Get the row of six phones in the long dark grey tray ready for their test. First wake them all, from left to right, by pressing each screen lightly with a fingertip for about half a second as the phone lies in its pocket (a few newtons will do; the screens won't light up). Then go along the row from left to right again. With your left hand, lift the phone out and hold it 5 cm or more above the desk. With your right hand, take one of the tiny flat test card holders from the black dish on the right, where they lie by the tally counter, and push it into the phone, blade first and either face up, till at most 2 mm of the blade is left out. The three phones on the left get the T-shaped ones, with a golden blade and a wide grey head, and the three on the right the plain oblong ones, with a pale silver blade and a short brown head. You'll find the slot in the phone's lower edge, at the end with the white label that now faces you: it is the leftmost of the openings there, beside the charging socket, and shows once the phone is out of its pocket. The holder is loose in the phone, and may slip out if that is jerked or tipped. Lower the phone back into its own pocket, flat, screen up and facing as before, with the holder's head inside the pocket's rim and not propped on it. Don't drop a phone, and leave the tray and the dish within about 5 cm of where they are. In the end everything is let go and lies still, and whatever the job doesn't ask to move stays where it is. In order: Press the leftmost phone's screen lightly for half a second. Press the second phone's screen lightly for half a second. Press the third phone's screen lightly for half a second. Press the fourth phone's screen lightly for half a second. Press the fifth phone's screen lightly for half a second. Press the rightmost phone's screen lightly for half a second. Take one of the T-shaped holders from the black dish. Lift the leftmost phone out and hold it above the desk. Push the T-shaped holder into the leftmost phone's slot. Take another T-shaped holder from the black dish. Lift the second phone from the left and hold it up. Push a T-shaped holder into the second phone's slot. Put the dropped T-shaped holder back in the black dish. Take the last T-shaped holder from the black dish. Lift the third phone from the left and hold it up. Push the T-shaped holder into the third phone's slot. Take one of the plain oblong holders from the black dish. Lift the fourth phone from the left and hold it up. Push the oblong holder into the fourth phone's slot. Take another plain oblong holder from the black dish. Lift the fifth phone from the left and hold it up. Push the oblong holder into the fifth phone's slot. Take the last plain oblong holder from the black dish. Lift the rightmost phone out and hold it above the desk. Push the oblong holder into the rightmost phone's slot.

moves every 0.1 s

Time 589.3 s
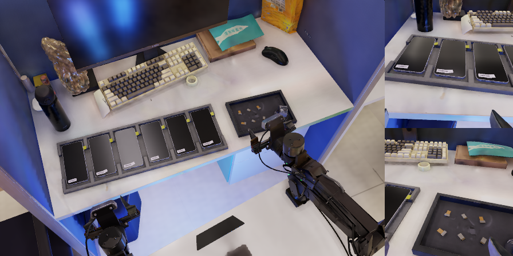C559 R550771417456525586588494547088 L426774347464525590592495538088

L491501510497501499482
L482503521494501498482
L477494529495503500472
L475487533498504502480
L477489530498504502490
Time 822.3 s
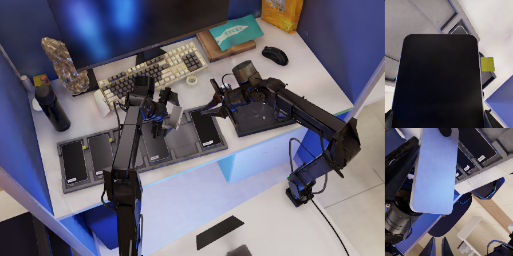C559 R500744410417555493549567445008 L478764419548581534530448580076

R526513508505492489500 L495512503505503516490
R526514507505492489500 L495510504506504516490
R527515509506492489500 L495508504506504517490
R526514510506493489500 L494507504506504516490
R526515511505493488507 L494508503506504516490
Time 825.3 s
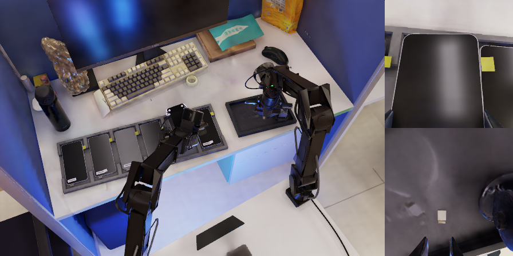C559 R560794439499600501599501487020 L483788422488576564594489531076

L490507504505498512490
L491508504505498512490
R499498501 L491508504505498512490
R499498501 L490505503504497511490
R499498501 L489502503503496508490
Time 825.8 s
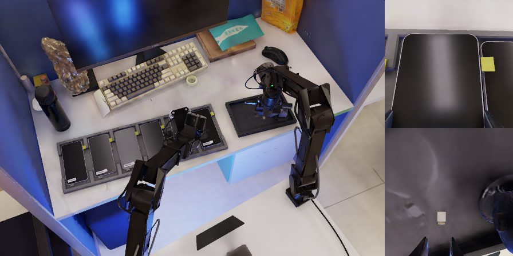C559 R560795439499600501599501487020 L484791422484572568596495527076

R499498501 L489500502502496507490
L489500502502496506490
L489501501502496506490
L489501501502495506490
L490500501501496505490
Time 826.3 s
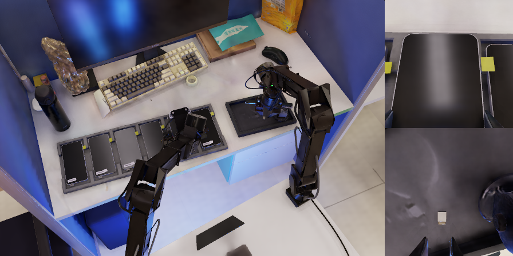C559 R560794439499600501599501487020 L482792422481570568596498529076

L494500501501497503490
L497499501
L498499501
hold
hold
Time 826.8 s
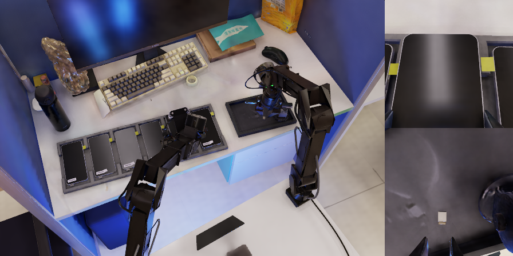C559 R560794439499600502599501487020 L481792422478569568595500531076

hold
L500504501500501501490
L501508501501501501490
L500511500
L500512499
L500509499
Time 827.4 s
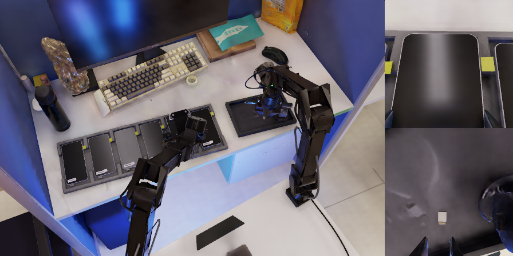C559 R560794439499600502599501487020 L481795423478568569595500530076

L500508500
L499508500
L499507499
L499506498
L499506499
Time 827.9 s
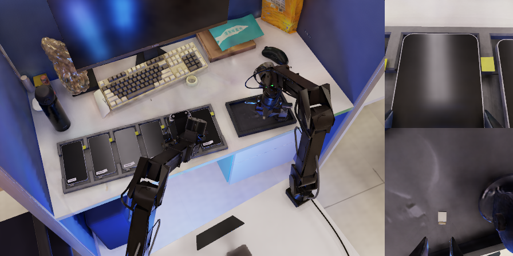C559 R560794439499600502599501487020 L481797423478568570595500530076

L499507499
L499507498
L499504498
L499503499
L499502499
L499502499
L500502499
L500502499
L500502499
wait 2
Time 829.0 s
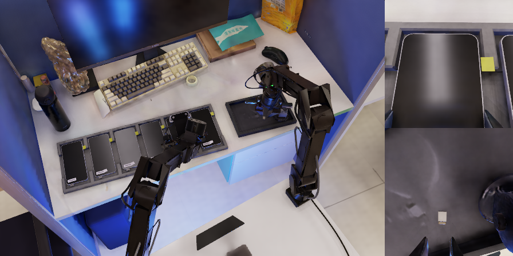C559 R560794439499600502599501487020 L481799423478568570595501530076

L500501499500500500514
L500501499500500500511
L500501499499500500508
L500502498
L500502498
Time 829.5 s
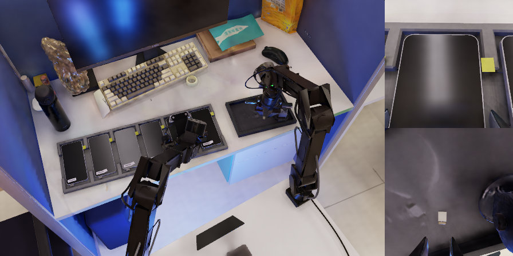C559 R560794439499600502599501487020 L481799423477568570595501530086

hold
L501496500
L501491500
L505479501
L509468502
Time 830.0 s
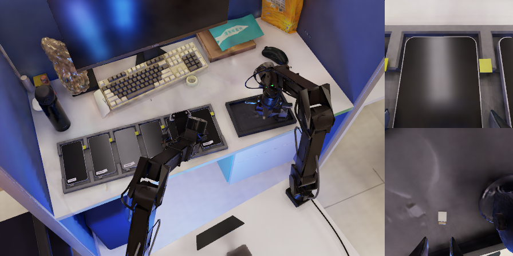C559 R560794439499600502599501487020 L482795423477569569596502530086

L522473507
L531487508500500499500
L534500506
L521506501
R501506500500502499500 L515503502
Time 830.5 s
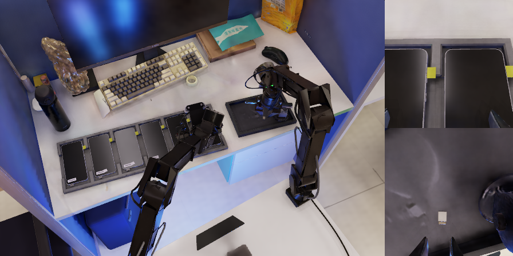C559 R560794439499600502599501487020 L495789427479569569596500528086

R501510500 L514501505
R502512500500503499500 L516501504
R502511500500504499500 L515502502
R502509501500504499500 L511502502
R502507501 L505502501
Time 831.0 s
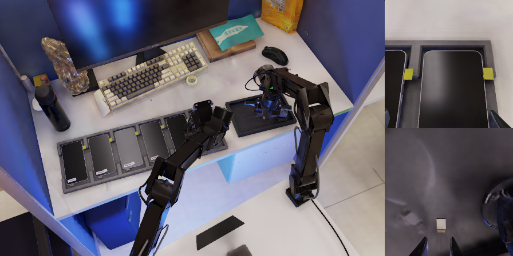C559 R560797439499600502599501484020 L501790429479569569596500529086

R502507500 L504503500
R502507500 L505504501
R502508500 L506505501
R501508500 L506505501
R501508500 L506505502
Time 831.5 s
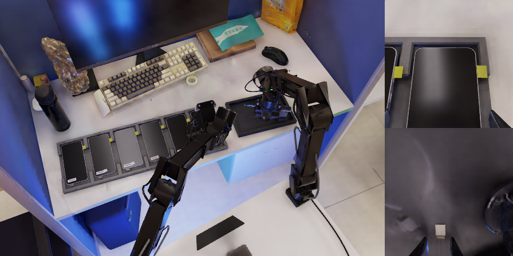C559 R560799439499600502599501483020 L504791430479569569596501529086

R502506500 L504503501
R502504500 L501502499
R502503500
R502503500
R502503500
R502503500
R501502500
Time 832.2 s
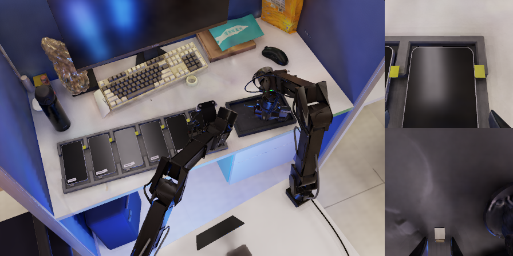C559 R560800439500600502599501483020 L504792430478569569596501529086

R501502500
R501502500
hold
L501506500500501499500
R501501500 L501510499
L502512500
L502511502
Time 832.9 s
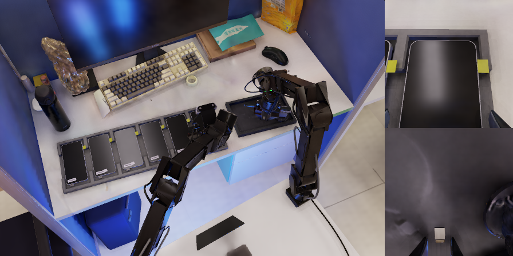C559 R560800439500600502599501483020 L504795430478569569596501529086

L502511502
L502512501
L501509501
L501506502
L501503502
